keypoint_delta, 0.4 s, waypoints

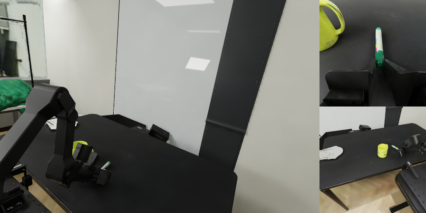R -224 526 601, 17 63 76, 98 -1 -22, 14. Camera 553, 4 27 96, 99 -13 0

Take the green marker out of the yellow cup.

R499506501507500499496499501
